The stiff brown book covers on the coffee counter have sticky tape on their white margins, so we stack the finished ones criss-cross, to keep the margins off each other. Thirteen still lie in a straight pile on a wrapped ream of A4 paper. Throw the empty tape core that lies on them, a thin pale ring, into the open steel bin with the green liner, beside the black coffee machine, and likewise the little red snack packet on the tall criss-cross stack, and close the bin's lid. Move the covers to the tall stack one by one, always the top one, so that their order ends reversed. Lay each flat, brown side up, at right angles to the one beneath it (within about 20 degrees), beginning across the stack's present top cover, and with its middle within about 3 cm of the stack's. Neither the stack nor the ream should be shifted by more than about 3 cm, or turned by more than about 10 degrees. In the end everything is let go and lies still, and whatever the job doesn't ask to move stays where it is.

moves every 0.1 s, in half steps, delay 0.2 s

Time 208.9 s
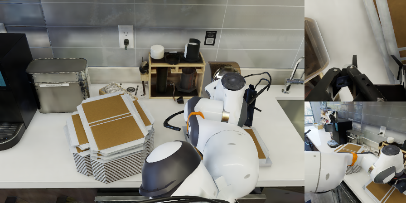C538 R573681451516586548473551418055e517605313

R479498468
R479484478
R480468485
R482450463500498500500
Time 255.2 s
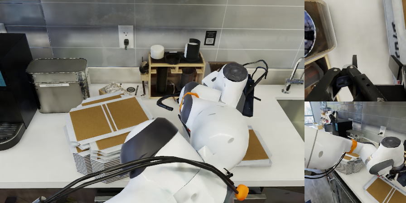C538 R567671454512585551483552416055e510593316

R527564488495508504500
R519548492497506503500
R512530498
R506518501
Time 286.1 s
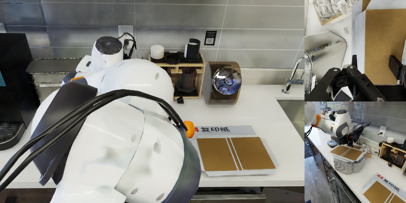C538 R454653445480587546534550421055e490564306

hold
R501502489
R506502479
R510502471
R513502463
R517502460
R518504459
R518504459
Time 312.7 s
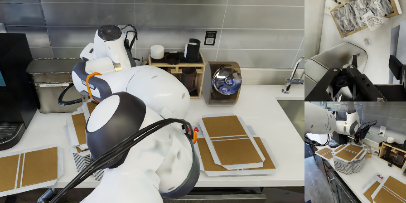C538 R452653467481586547529551419055e498583324

R484506503499494496500
R486504501499494496500
R487506500499494496500
R487506500498494494500
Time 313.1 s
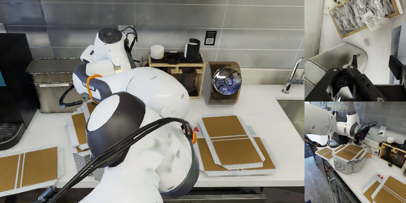C538 R452654467481586548529551419055e497583324

R490506500496496495500
R493504498
hold
R503498495
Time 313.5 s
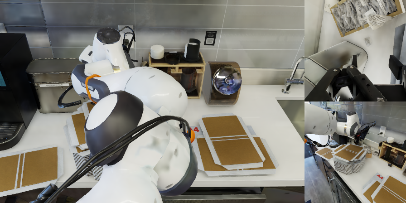C538 R450655468481586547531551420055e497583325

R506496495
R505496496
R502500496
hold
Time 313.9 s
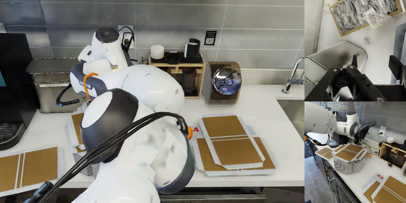C538 R450655468482587546532550419055e495582326

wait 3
R504502489
R509502482
R511502473
R512502464
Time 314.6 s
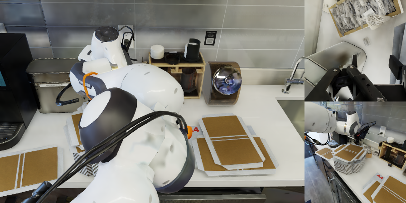C538 R451655468482587546532549419055e495582325

R510502458
R508502457
R507502455
R506502456
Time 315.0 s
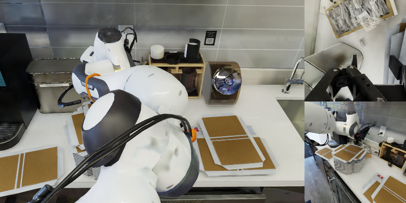C538 R453655465482587546531549418055e497581323

R504500455
R504500455
R502498465
R498498473
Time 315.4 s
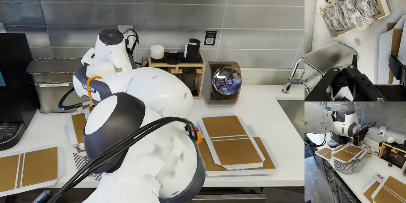C538 R455655460482587545531548418055e498579319

R497484481
R494470487
R501450470
R510430453506500501500
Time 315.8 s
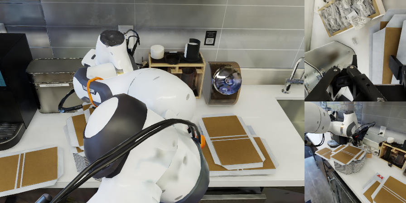C538 R456654458482587545531549418055e499578316

R530444408508500501500
R549466368513500503500
R559492339515500503500
R559504327519498505500e533480304
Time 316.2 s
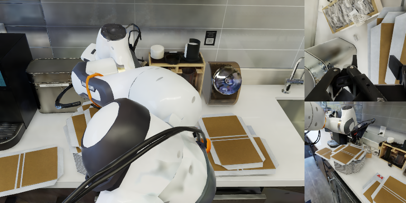C538 R458646452481586547530550419055e501575308

R553504326524498506500e528500295
R546498330525496508500
R540488335528496508500
R538478339530494509500
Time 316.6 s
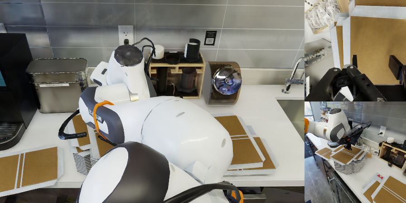C538 R470650427481585549529553420055e505572282

R536468343535494510500
R537462344535494510500
R534468353535494510500
R530472364532494507500
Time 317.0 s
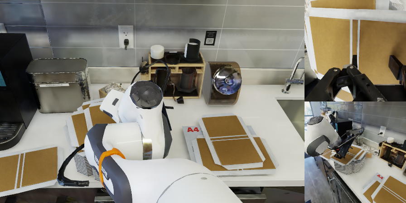C538 R479654402479581554527558423055e505578254

R511486413529496504500
R497500461527496501500e488602416
R484512503522496498500e515566474
R482514528517496496500
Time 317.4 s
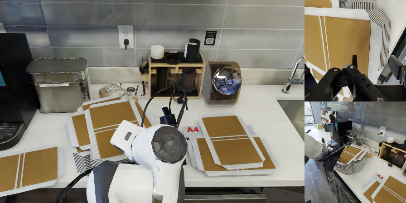C538 R485657382475576560523565428055e499592228

R488496536516498497500
R496480532513500497500
R505470527515502496500
R512468524513504494500
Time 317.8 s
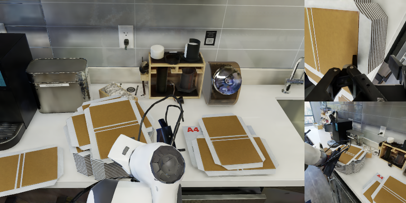C538 R482663381472574561525567430055e501598226

R512468521513504494500
R512468521512504495500
R510474518510504497500
R506480513506502498500
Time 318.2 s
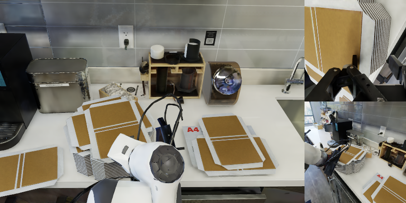C538 R482662383472573563526568432055e502598227

R501484507
R498490504
R498494501
hold
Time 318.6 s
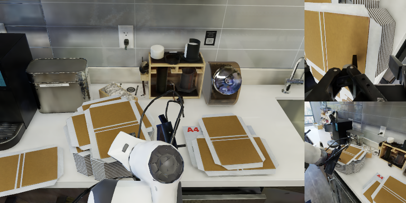C538 R483660384474571565526570434055e502598227

hold
hold
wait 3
R493502501500502500460
R486502501500504500460
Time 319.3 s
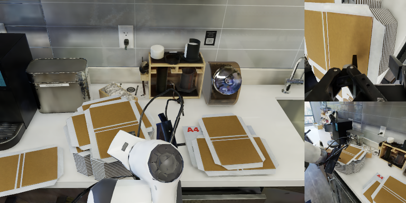C538 R483659385474571566526571434055e502598227

R486502501500504500460
R486502501500502500460
R490502500500500500469
R493500501502500499479
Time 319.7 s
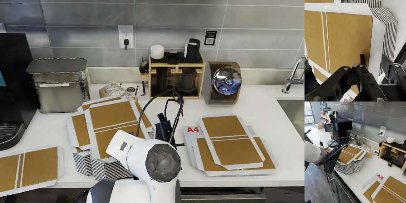C538 R482659385475571566525570433026e503598228

R495486494500500500481
R495466491499500498481
R497432490497500500481
R499408486497500500482e486534467
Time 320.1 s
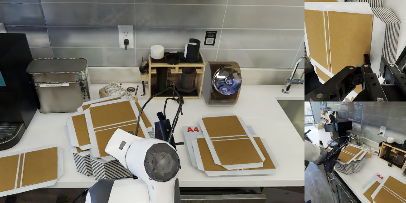C538 R482657386475570567525571434019e502598227

R498380491496500501484e496538477
R499362498497500503485
R493352519497498503487
R483348540498498504489
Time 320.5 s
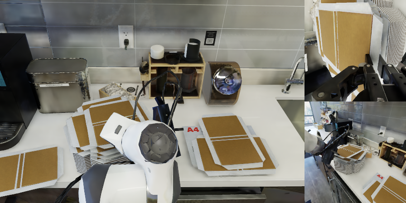C538 R481643386477570567525571434012e502600226

R474354563497498503491
R470360580494496502493
R470366564490500500495
R472366541485504497500
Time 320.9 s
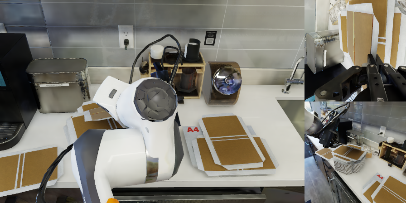C538 R478619391476569569524573436004e505599230

R435396528486518496500
R399428522489530496500e448386541
R366470523490540498498e427374537
R347496525492544496498
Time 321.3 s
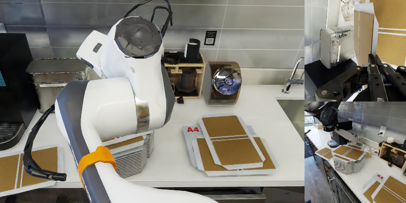C538 R470600397477570567522571433003e507589241

R343506526495548497498
R344508525496552495498
R349508519499558496498e388380562
R354506515501562494498e391392575
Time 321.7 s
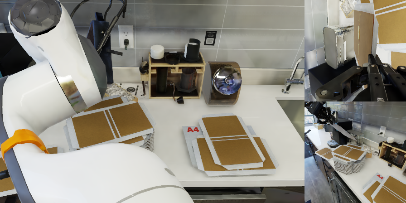C538 R445597398490573568508568427003e498574247

R356502505500566497498
R353492498500570497498
R350484492500574497498e388420637
R346484490500576497498
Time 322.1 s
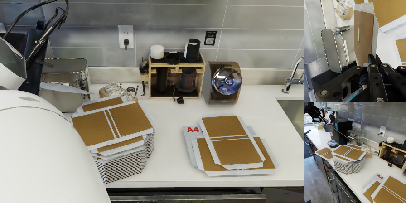C538 R420600396510574567487568427003e484559256

R342482488500576497498
R339482488502578496498
R341498486499578496498
R340516482497578497498
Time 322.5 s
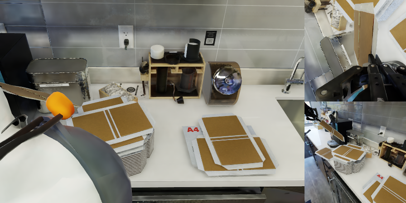C538 R396600390532573560463568437003e468549274

R366558486495566497498
R393592490495556497498
R437622495495540497498
R467634498496530498498
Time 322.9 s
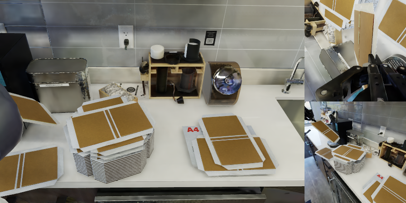C538 R374606385550573547444568453003e441547288

R487632497496520501498
R493628498495516504498
R500612497495510504498e455514496
R503598497495508504498e458512490
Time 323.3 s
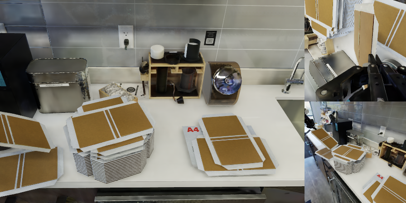C538 R366628384558571540441570461003e424550293

R483586486495506504498e451516481
R463584471495504504498
R448590462
R442596465
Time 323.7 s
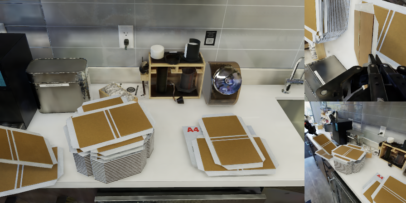C538 R364644383558572537439569462003e417552293

R447604471
R446614475495506504497
R452618480494506505500e411552483
R459618485494506505495e412556482
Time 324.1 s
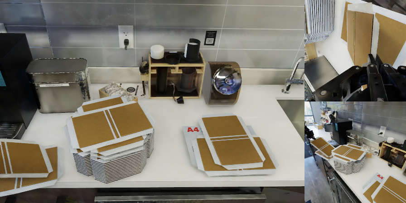C538 R356657376559571539440570462005e407557290

R468608493495506504493
R472598497497506503492
R478584502495506504491
R483574504495506504491
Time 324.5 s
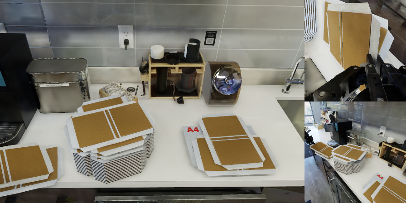C538 R350674372558571539440570461009e396563288

R487558506495506507490
R487548506495506507490
R488540505495506507490e475526498
R487538503494506508490e476524499
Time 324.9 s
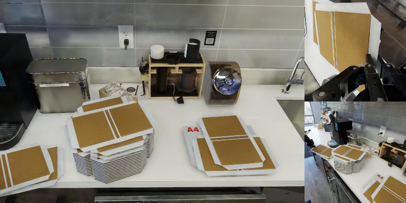C538 R349684371559570539441571462011e390569287

R490528503495506507490
R491518505494506505490
R491510505494504505490
R491504505494504505490
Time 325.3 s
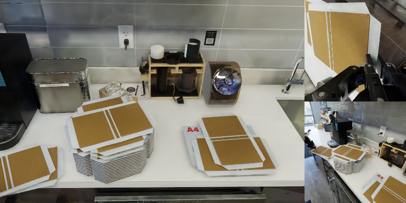C538 R348689371559571539440571462012e387571286

R491502505494504505490
R493502504492504506490
R493502504494504505490
R494502502495502504490
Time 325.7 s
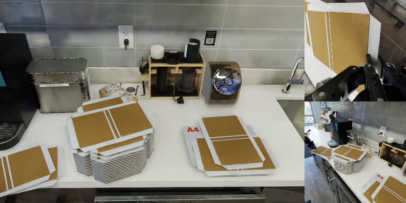C538 R348689371559571538439570463012e386572286

R496504501
R497504500
hold
hold
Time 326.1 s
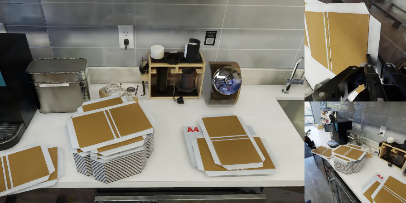C538 R347689372558573535437568462012e386572286

hold
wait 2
R500498500500498500540
R500496500500498500540
R497488497500498500540
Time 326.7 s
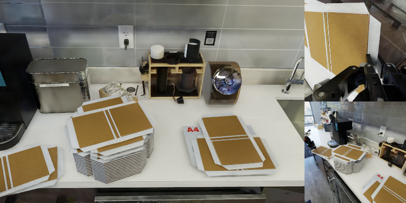C538 R347690372558573535437568462013e386572286

R503476497500500497531
R501446494500502497522
R499416493500502497512
R526378491499502498500
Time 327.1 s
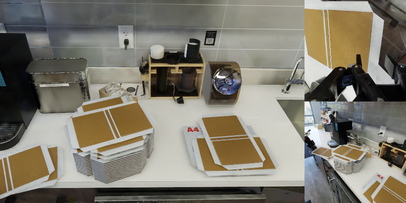C538 R345690372557574536437567461048e386572286

R555350491497502500500
R605336499497500503500e644388495
R645336502494498505500e692374510
R675348498491496508500
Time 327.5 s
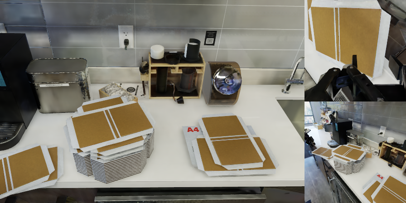C538 R344677372555575536436566460055e393567286

R686362489488494510500
R692378487486494511500
R689388486485494513500
R691408498487496513500
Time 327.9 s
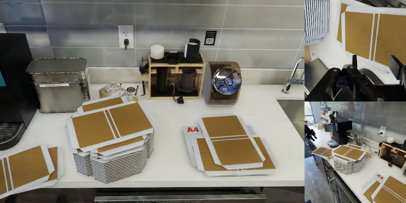C538 R363653377553577536435564459055e417553289

R691422511492498512500e785528571
R696448530495502507500e748546552
R695468541498504504500
R692492554500506500500
